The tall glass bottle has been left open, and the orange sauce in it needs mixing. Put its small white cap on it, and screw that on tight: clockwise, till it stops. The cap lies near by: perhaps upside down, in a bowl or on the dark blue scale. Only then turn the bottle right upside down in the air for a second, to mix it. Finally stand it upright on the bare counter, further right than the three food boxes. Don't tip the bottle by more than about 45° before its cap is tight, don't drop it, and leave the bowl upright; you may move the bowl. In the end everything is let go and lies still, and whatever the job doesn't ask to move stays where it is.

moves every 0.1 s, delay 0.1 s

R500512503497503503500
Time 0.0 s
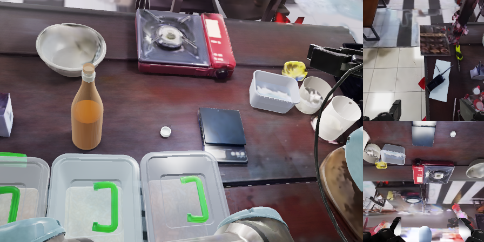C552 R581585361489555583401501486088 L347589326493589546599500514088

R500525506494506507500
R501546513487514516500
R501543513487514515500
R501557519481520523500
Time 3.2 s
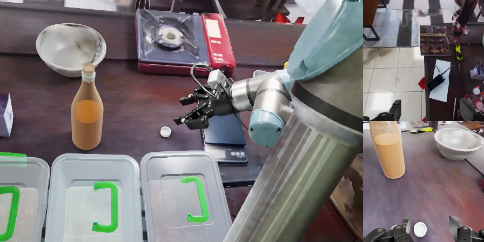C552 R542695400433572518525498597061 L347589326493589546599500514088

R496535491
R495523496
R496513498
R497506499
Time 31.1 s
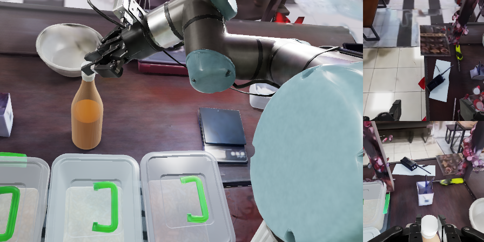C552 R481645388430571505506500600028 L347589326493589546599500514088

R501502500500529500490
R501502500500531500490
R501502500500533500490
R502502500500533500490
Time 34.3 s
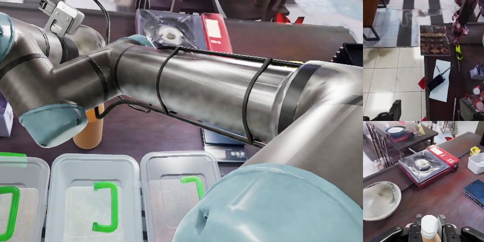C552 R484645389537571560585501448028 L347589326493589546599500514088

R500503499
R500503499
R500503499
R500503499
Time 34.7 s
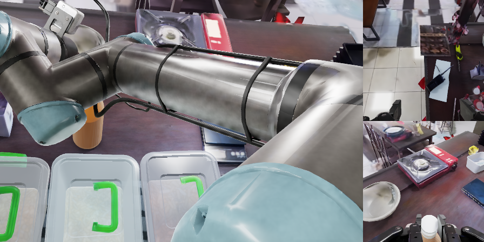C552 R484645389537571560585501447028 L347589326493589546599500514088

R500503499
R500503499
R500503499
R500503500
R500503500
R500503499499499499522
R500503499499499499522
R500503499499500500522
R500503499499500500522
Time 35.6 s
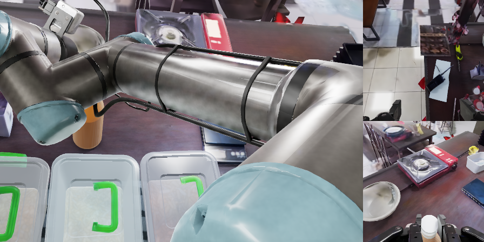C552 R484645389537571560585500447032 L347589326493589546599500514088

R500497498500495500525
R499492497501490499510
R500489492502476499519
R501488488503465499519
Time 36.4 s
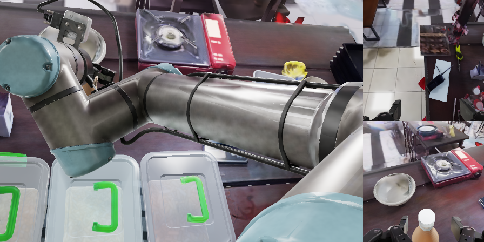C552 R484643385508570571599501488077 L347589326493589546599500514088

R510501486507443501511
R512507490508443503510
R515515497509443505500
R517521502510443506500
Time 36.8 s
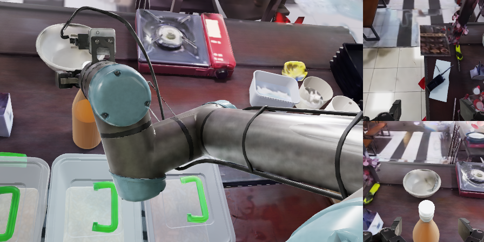C552 R486645382473568568594502535088 L347589326493589546599500514088

R520525507510443508500
R521529509510443508500
R523530511509444509500
R524531511509444510500
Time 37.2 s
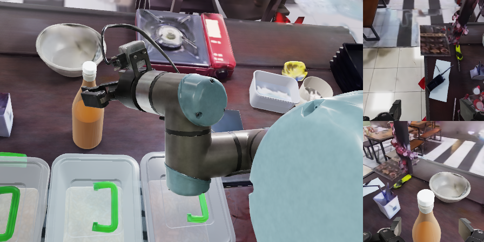C552 R490653384440562550566503575088 L347589326493589546599500514088

R524532512508444510500
R524532513509445511500
R519535512507453511500
R514540510506460511500
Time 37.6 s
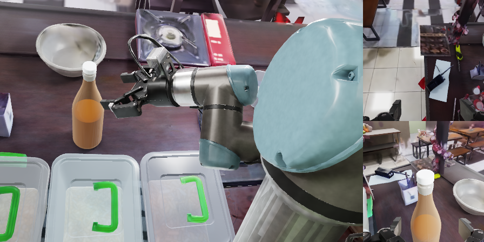C552 R495661386420556522528503596088 L347589326493589546599500514088

R507545508505468510500
R501550505504476509500
R498538503503485507500
R498527502502491504500
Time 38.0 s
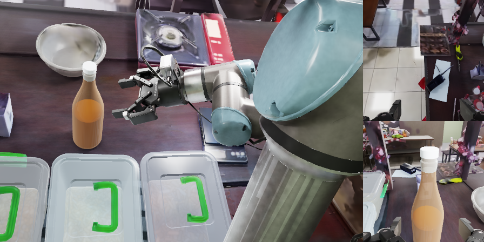C552 R496672388413549502502501600088 L347589326493589546599500514088

R499515501501496502500
R500507501
R500503501
hold
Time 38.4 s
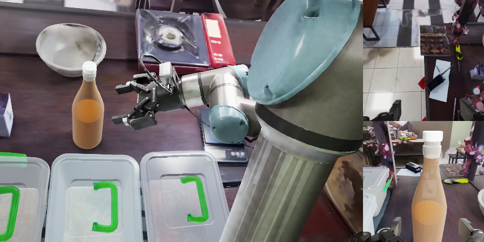C552 R496676388412547499499500600088 L347589326493589546599500514088

hold
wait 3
R491505501
R481510501
R471515501
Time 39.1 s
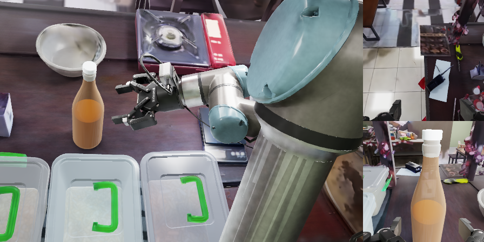C552 R495677388412547499499500600088 L347589326493589546599500514088

R465518501
R463519501
R463519500
R468516500
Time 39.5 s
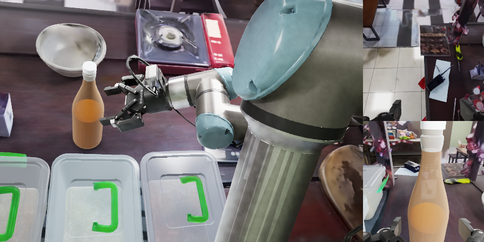C552 R487681389412547499499500600088 L347589326493589546599500514088

R473513500
R482509499500499501460
R488506499500499501460
R493503499500500501460
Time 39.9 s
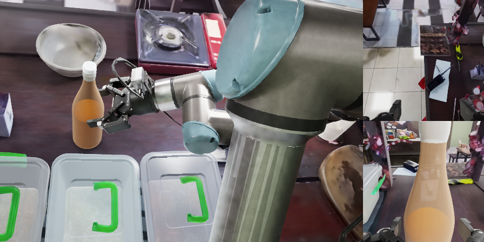C552 R481684389412547499499500600088 L347589326493589546599500514088

R496502499
R498502499500500500460
R499502499500500500460
R500502499500500499460
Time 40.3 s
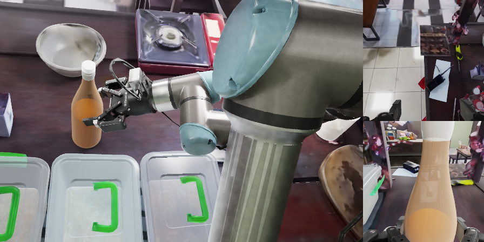C552 R480684389411546499499499600076 L347589326493589546599500514088

hold
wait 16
R501496499
R501490499499499499490
R501473499
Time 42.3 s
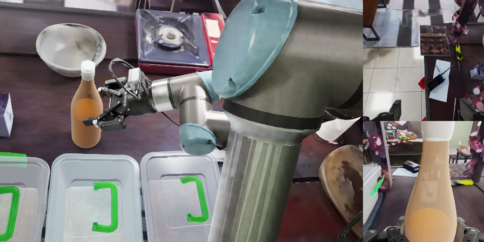C552 R480684389412547499499499600076 L347589326493589546599500514088

R502456500
R511445503510500493490
R520440506522500487490
R531440509533500479490
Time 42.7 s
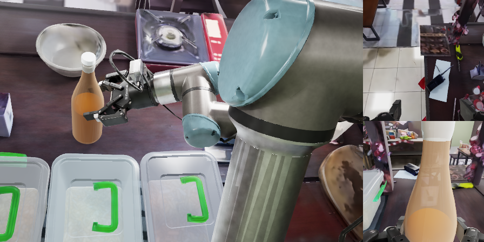C552 R482674389413550500498496600076 L347589326493589546599500514088

R540442511542500474490
R545442512547500471490
R548442513549500469490
R550441513551500469490
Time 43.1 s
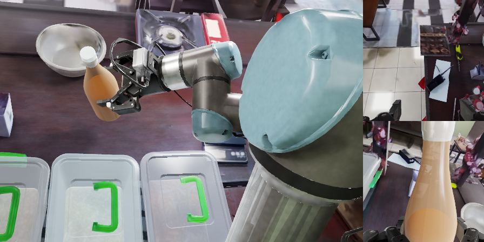C552 R491661391425563520493462592076 L347589326493589546599500514088

R551441514551501468490
R550441513552500468490
R549441513552500468490
R548441512552500468490
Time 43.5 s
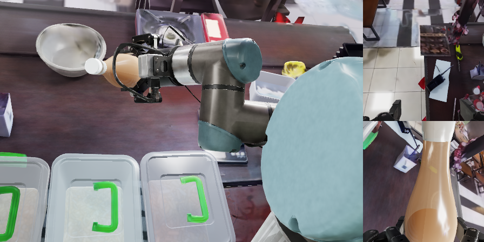C552 R501649395440566545481433572076 L347589326493589546599500514088

R547442511551500468490
R545443511551501468490
R544444510551501468490
R542445509552501468490
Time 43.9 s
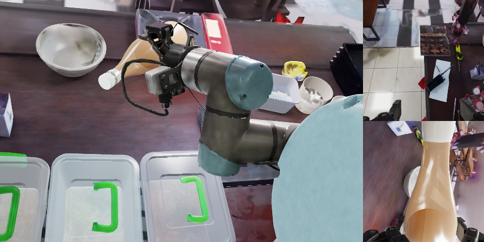C552 R514634399458551575458416534076 L347589326493589546599500514088

R541447508552501468490
R540450507552501467490
R539451506551501467490
R537453506551501467490
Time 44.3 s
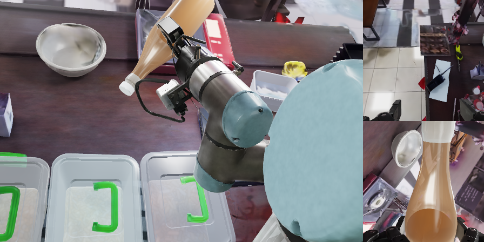C552 R523622401467523592437423497076 L347589326493589546599500514088

R536454505551501467490
R535455505551500467490
R535455505552500467490
R534456504551500468490
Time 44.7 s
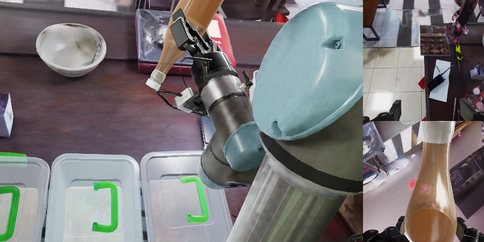C552 R532611403469491595420449469076 L347589326493589546599500514088

R534458503551501468490
R525469501544501472490
R517480500538501476490
R510490499526501483490
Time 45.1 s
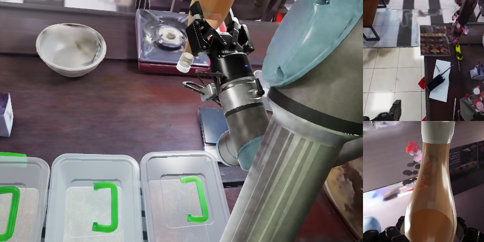C552 R539602405463462585412486455076 L347589326493589546599500514088

R505495499516501489490
R503498499509500494490
R502498500504500497490
R502498500
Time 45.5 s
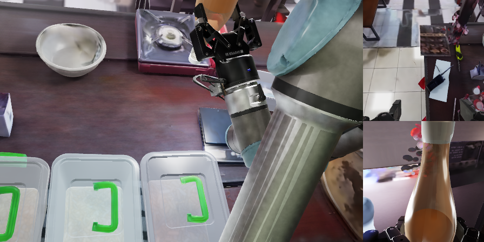C552 R539601404460454579411499454076 L347589326493589546599500514088

R502498500
hold
hold
hold
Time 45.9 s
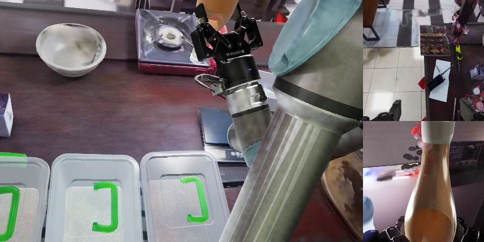C552 R540601404460454579411500454076 L347589326493589546599500514088

hold
hold
hold
hold
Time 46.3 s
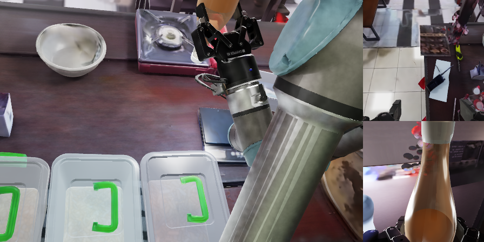C552 R540600404460454579411500455076 L347589326493589546599500514088

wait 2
R499501500496500506490
R499501501492500511490
R514510501484500523490
R528519502477500533490
R542527503471501541490
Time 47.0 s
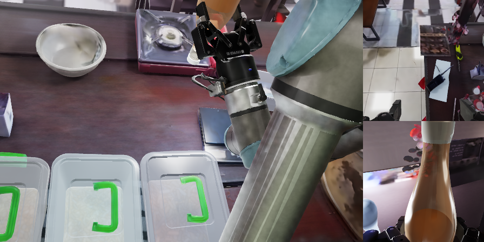C552 R541601405464456582411489455076 L347589326493589546599500514088

R551533503467501546490
R557536504465501549490
R559538503464501550490
R560539503464501551490
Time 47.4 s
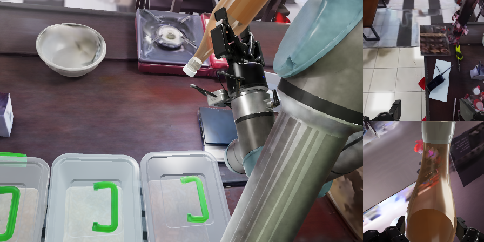C552 R554609406479472594426442466076 L347589326493589546599500514088

R559540502464501551490
R558542502464501551490
R558543502464501551490
R557545501464501552490
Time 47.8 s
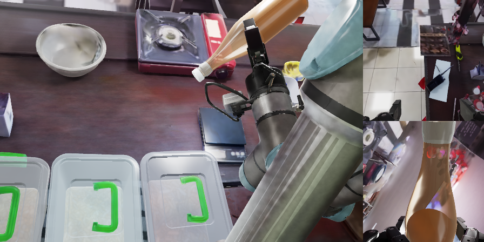C552 R567618407487493599453413487076 L347589326493589546599500514088

R556546501464501552490
R555547500464501552490
R555548500464500552490
R554549500464500552490
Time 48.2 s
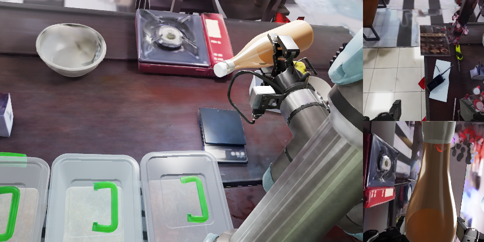C552 R582631408484522596499403522076 L347589326493589546599500514088

R553549500464500552490
R553550500465501552490
R552550500465501551490
R552550500465501551490
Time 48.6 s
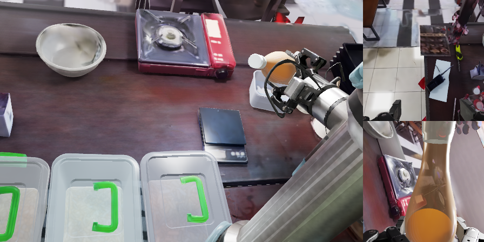C552 R595644409470542586537422551076 L347589326493589546599500514088

R552550500465501551490
R551550500465501552490
R551552500464501553490
R544553500469500546490
